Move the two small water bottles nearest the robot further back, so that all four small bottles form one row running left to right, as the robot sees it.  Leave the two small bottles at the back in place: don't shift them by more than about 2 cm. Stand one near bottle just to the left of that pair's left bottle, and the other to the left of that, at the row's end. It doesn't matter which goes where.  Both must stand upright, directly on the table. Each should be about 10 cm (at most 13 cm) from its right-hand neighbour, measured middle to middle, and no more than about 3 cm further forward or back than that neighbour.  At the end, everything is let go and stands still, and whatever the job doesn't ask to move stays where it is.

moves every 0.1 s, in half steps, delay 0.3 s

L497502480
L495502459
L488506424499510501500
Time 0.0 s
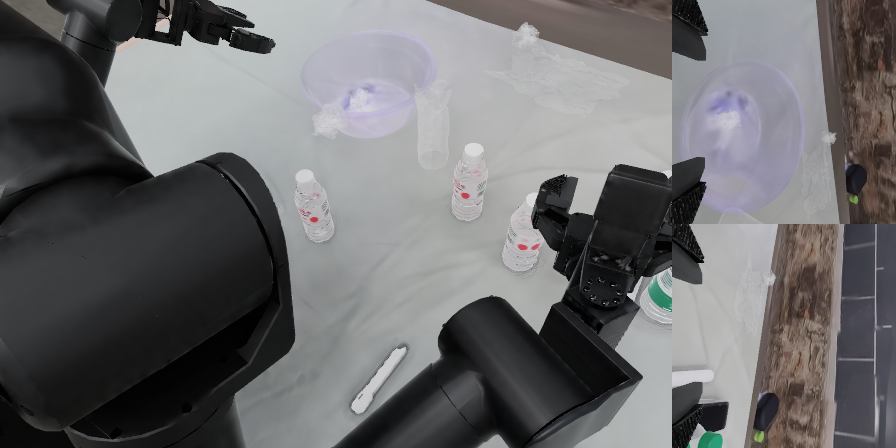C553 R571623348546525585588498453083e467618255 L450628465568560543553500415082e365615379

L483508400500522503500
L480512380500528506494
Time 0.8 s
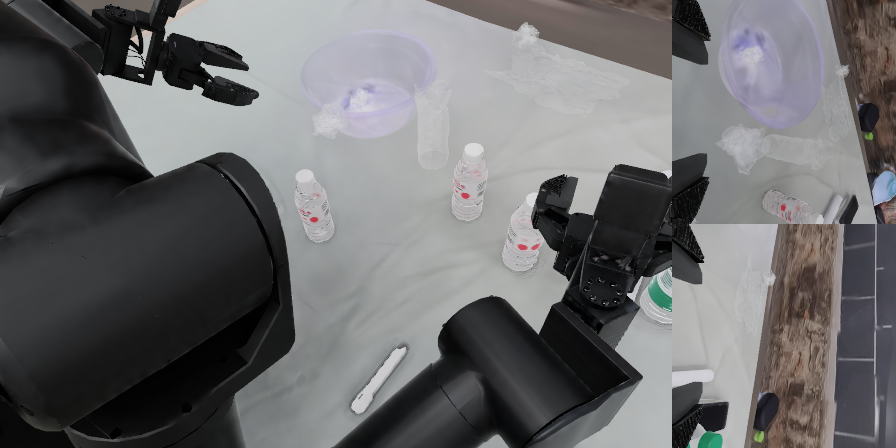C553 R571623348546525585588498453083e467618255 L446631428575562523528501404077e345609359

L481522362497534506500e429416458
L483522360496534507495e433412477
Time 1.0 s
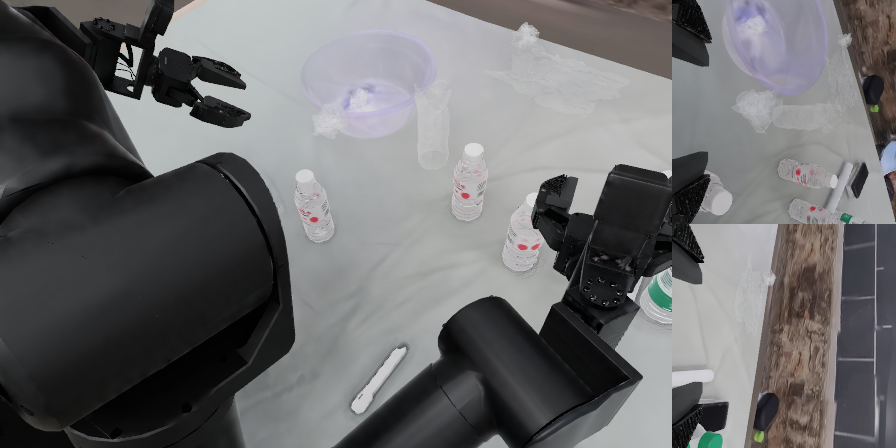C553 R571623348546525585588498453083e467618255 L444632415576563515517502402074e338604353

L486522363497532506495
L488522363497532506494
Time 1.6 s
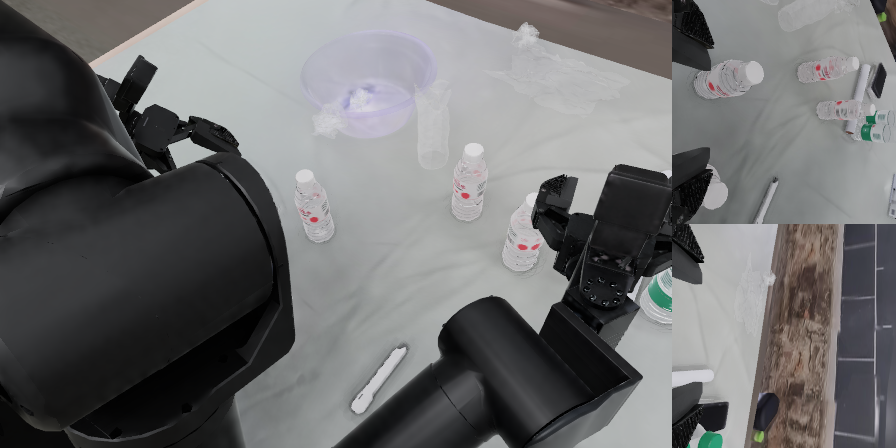C553 R571623348546525585588498453083e467618255 L441637375574567488482502402068e320581346

L501512436497514500500
L501504470500508500500
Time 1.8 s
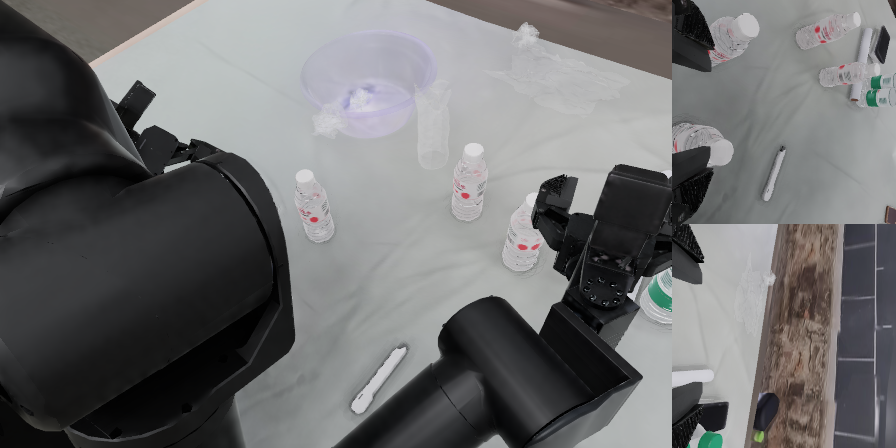C553 R571623348546525585588498453083e467618255 L440640363571568480472501404067e317576350

L500502492
Le501504493
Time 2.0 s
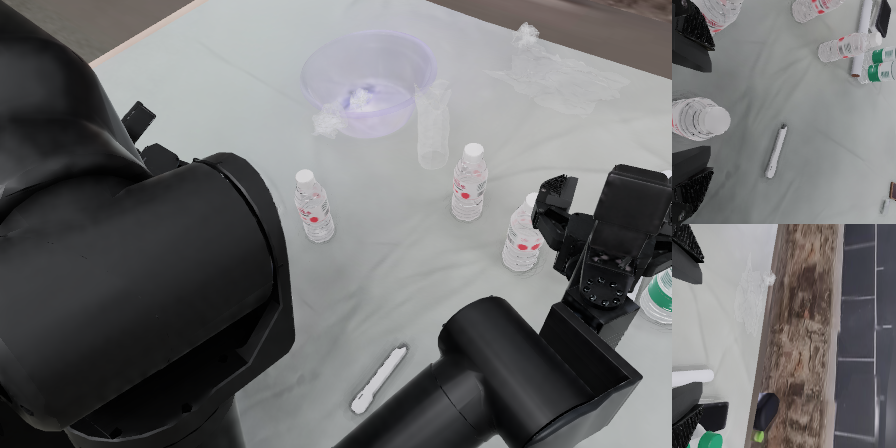C553 R571623348546525585588498453083e467618255 L440641355569568475466500406065e317576353

Le503504491
hold
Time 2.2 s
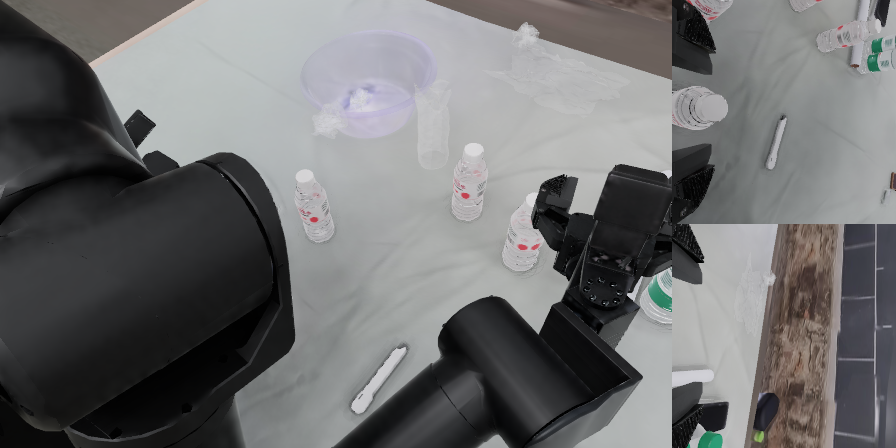C553 R571623348546525585588498453083e467618255 L440642352568569474464500407063e317576355

hold
hold
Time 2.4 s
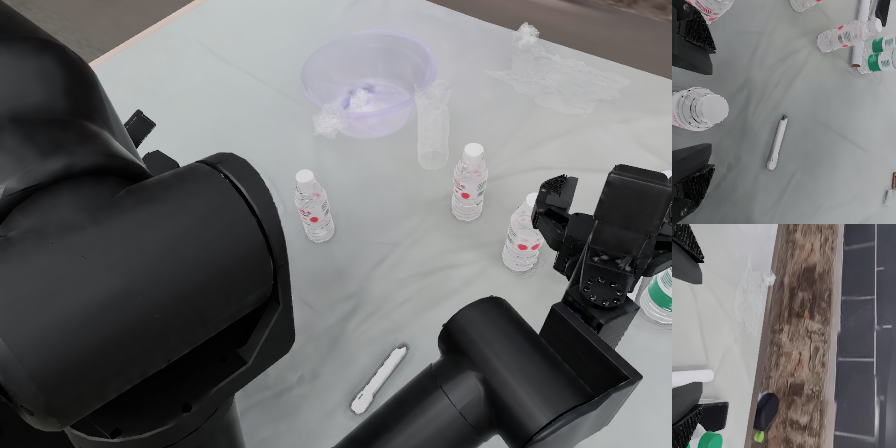C553 R571623348546525585588498453083e467618255 L440642353568569474464500407063e317576354

L506514497
L510530496
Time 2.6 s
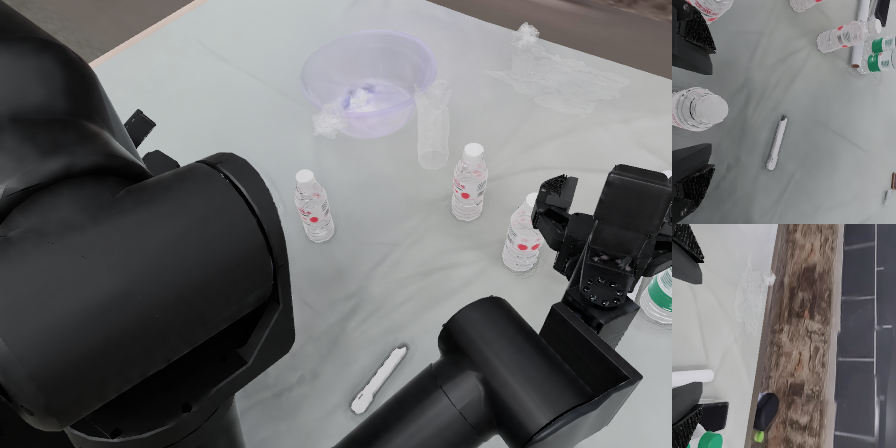C553 R571623348546525585588498453083e467618255 L440642352568569474464500407063e317576354

L520546494500500500495
L528554491500500500495
L525544491500500500493
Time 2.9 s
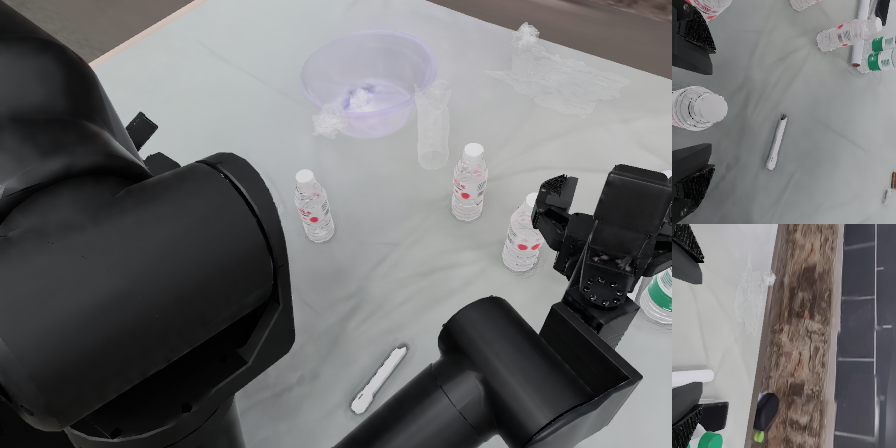C553 R571623348546525585588498453083e467618255 L441644352568568474464500407063e317578354

L521530493500500500495
L516516496500500500460
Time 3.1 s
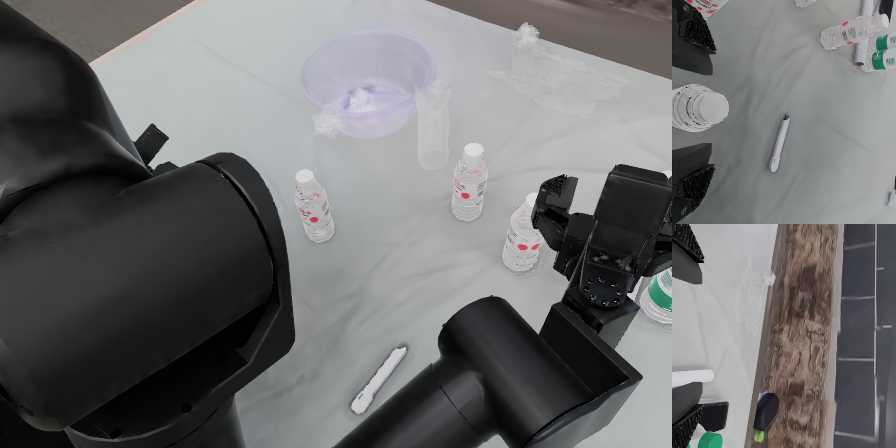C553 R571623348546525585588498453083e467618255 L443649351568569474464500407061e319581355

L510508498500498500460e508512489
L504504501500498500460e504504487
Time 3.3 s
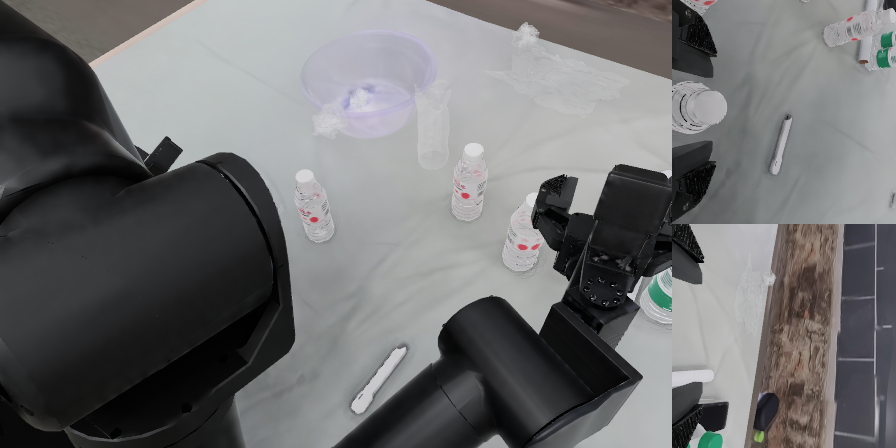C553 R571623348546525585588498453083e467618255 L445653350568569473463500407057e322585356

L500504500500500500469
L497504500500500500469
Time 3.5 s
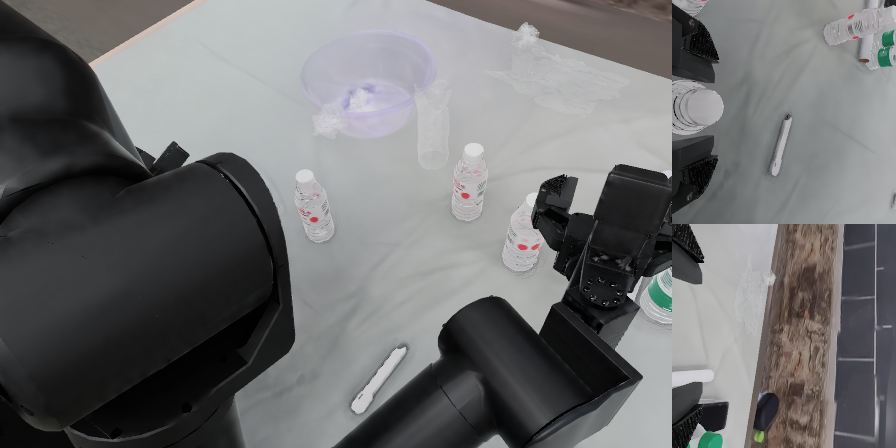C553 R571623348546525585588498453083e467618255 L446654350568569473464500407041e323587355

L497504500500500500469
L497504500
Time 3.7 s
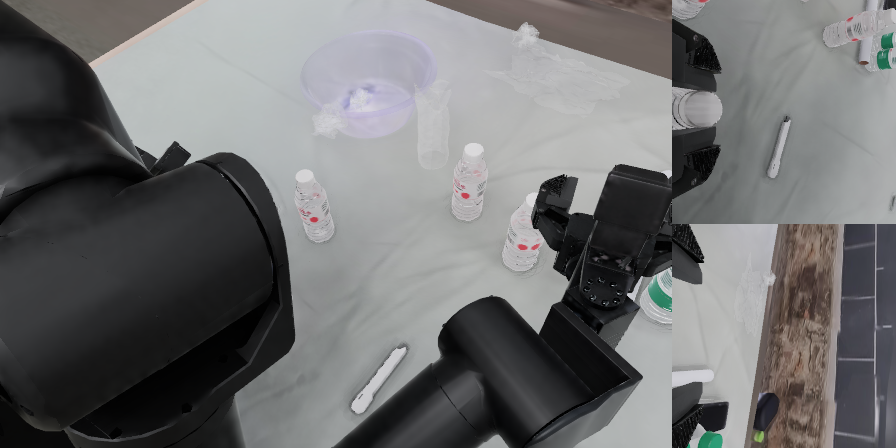C553 R571623348546525585588498453083e467618255 L447654350568568474464500407032e323588354

L497504500
L497504500
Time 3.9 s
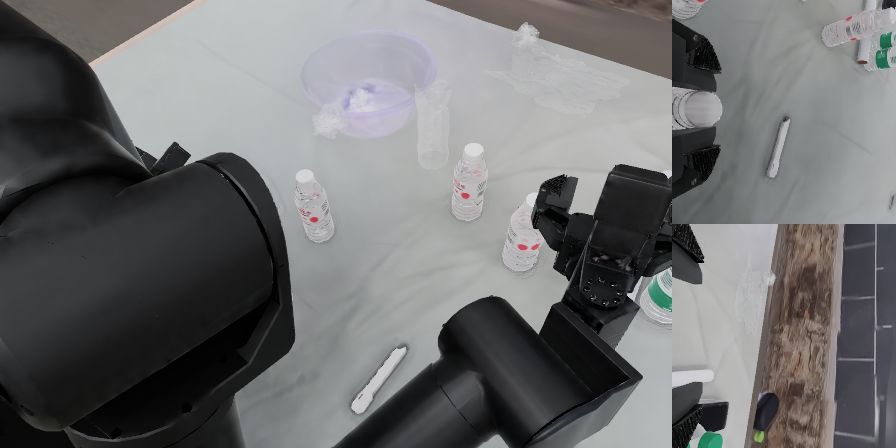C553 R571623348546525585588498453083e467618255 L447654350568568474464500407032e323588354

L496504501
L497502500
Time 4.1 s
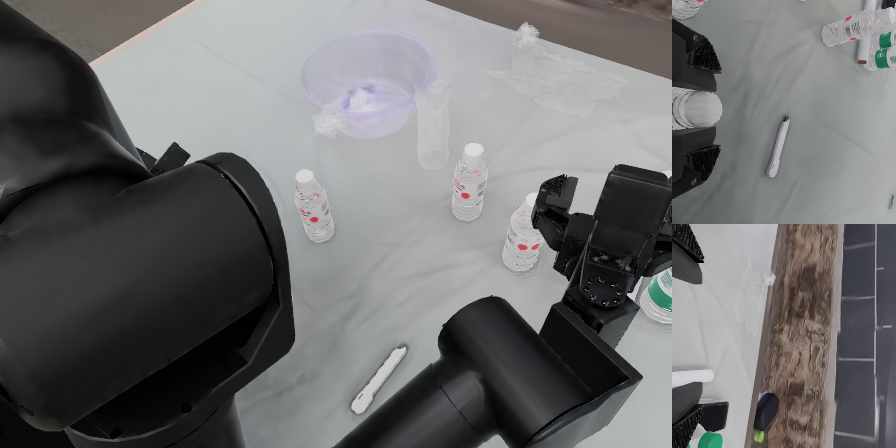C553 R571623348546525585588498453083e467618255 L447654350569568474464500407032e323588354

L497502500
hold
hold
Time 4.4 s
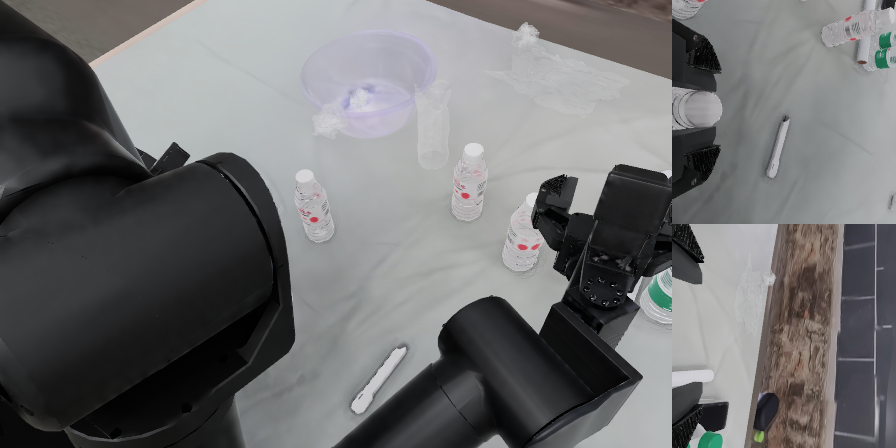C553 R571623348546525585588498453083e467618255 L447654350569568474464500407032e323588354

hold
L500490503
L504478504
L533464518
L560454530
